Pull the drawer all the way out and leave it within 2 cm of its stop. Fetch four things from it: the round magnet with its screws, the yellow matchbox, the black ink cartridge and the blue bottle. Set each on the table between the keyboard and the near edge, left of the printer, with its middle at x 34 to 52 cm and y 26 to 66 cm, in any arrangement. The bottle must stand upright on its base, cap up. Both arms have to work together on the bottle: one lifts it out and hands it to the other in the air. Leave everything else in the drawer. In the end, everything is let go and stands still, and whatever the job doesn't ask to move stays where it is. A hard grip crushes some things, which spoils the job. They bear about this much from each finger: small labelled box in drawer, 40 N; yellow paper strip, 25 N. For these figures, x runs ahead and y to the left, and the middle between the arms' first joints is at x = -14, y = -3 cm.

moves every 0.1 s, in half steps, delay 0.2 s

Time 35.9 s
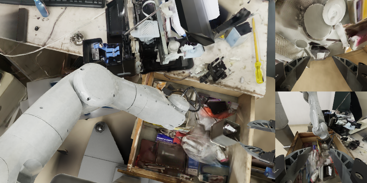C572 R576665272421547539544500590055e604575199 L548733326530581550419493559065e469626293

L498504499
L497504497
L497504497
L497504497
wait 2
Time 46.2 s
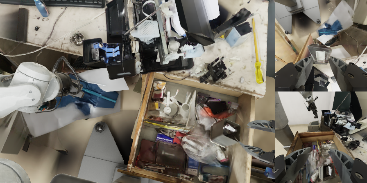C572 R576665272421547539544500590055e604575199 L443683322512592538411493546036e371596260

L463472654507494502490
L483480659507494502490
L506490658504496501490
L513500654502494501490e573492608
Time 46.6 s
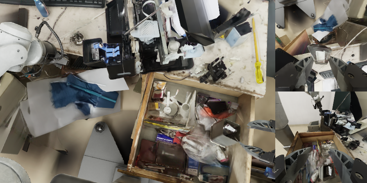C572 R576665272421547539544500590055e604575199 L432679348512591540410493542036e374593267

L521508652504494501490e584510603
L528518646504494499490
L524526635
L521530625503496503490
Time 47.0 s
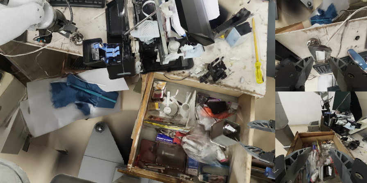C572 R576665272421547539544500590055e604575199 L437681377511591541409493540036e390591288

L512538590
L506542563
L495540535
L496538516
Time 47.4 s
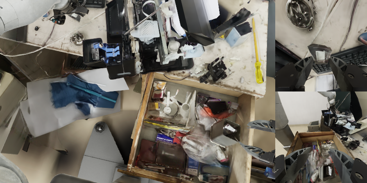C572 R576665272421547539544500590055e604575199 L442688398510591541408493539036e410596302

L494526508
L497518505
L498504507
L497500505
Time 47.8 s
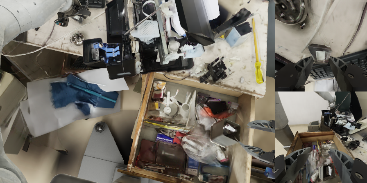C572 R576665272421547539544500590055e604575199 L442695400509591541408492538036e416601304

hold
hold
hold
L499498502502498499525
L499498502502498499525
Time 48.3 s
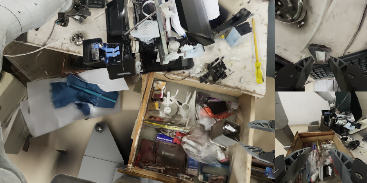C572 R576665272421547539544500590055e604575199 L442696401509590542408492538036e416602304

L501480496500500500518
L502462493
L495442474501496498500
L489436453501492498500
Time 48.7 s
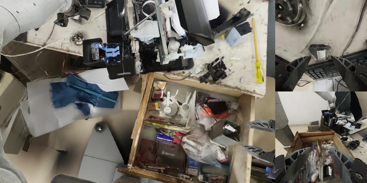C572 R576665272421547539544500590055e604575199 L441694400508591542408491538060e413600303

L477440413501486496500
L477446384501482496500
L474460366499480496500
L481468364501480496500
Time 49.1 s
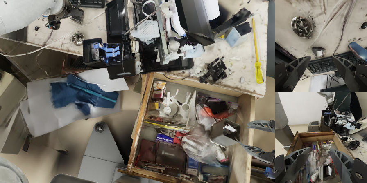C572 R576665272421547539544500590055e604575199 L435684388504590543405491528060e398593295

L482478359501480496500
L483486355501480496500
L495494352501480496500e442526400
L505500351499482496500
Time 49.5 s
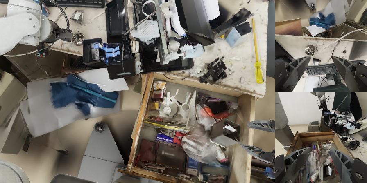C572 R576665272421547539544500590055e604575199 L428678360499590543401493512060e380593277

L533504355499482496500
L552508362499478496500
L585514376497480497500
L604516391495480497500
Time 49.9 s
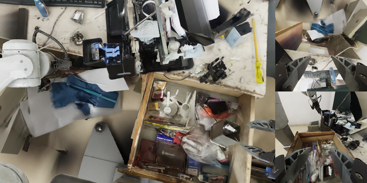C572 R576665272421547539544500590055e604575199 L430678332493590544400494496060e373596264

L627514413495482497500
L634514430496482499500e623536652
L643510455498484499500e656526644
L645512469494482495500
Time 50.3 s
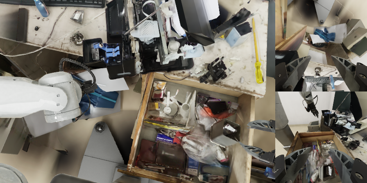C572 R576665272421547539544500590055e604575199 L451681313487590541402496478060e385597282

L643510492498482499500
L640512503500482500500e680482561
L640520510500482500500
L639524514501482498500
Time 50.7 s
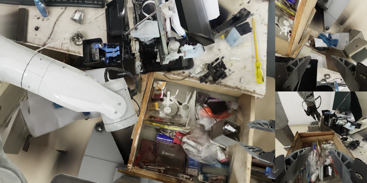C572 R576665272421547539544500590055e604575199 L481684307484592535406497466060e419600305

L632540512499482498500
L628552511498482499500e631534479
L602564508498480499500e613532472
L579566513502480499500
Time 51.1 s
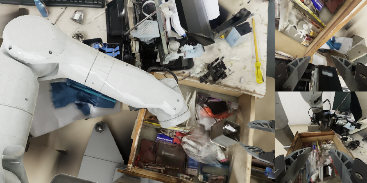C572 R576665272421547539544500590055e604575199 L509691309481592533411498455060e449605307

L546588501502470501500
L530606489503462503500
L492604486504464505500e544562456
L463590488506466505500e516550468
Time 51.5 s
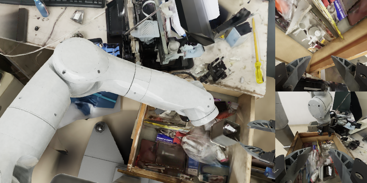C572 R576665272421547539544500590055e604575199 L524706310477592531420500440060e467614300

L459564501506478505500
L473546500499490502500
L487522499
L494508500
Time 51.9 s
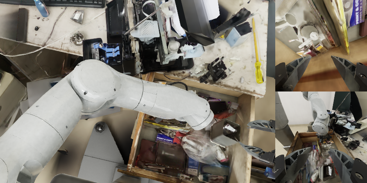C572 R576665272421547539544500590055e604575199 L520722309469590529432501427060e471624293

hold
hold
L501498496
L501498496
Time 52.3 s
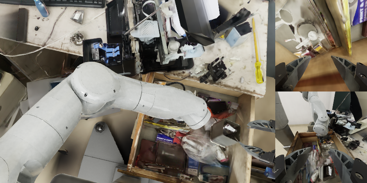C572 R576665272421547539544500590055e604575199 L518724310469590529433500426060e471626293

hold
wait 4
L500500500500500500460
L500500500500500500460
L493514504500500500465
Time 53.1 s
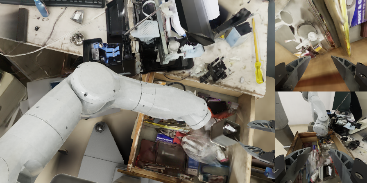C572 R576665272421547539544500590055e604575199 L518724309469591528433500426054e471626293

L486530508500500500484
L480542510501498502494
L481544512
L486534508
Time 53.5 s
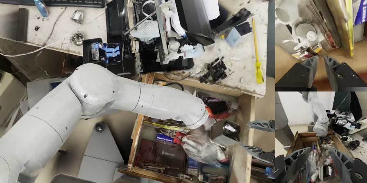C572 R576665272421547539544500590055e604575199 L517727310469591528433500426013e470627292

L489524505
L495512506
L497506503
hold
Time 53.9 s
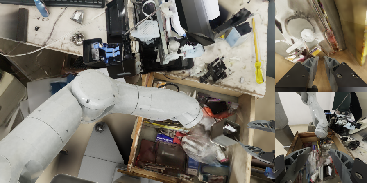C572 R576665272421547539544500590055e604575199 L515733311468591528434500425013e469631290

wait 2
L499506502
L499508502
L500510500
L508508498
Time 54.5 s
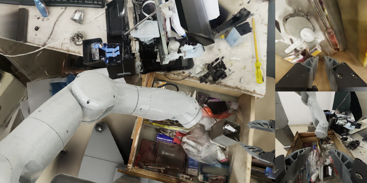C572 R576665272421547539544500590055e604575199 L514734312468590528434500425013e470632290

L515506496
L523504493
L526500488
L523502487
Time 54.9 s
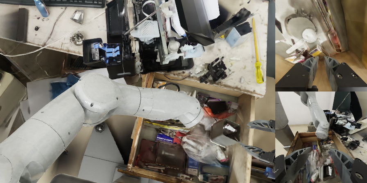C572 R576665272421547539544500590055e604575199 L516734313467590529434500425013e472632288

L514502492
L511506495
L513506494
L514506492
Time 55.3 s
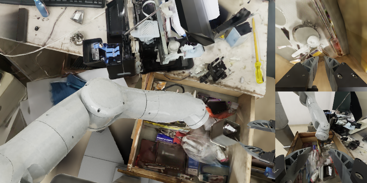C572 R576665272421547539544500590055e604575199 L520734311468590529434500425013e475632285

L514506490
L514504490
L513502488
L511502488e503510489
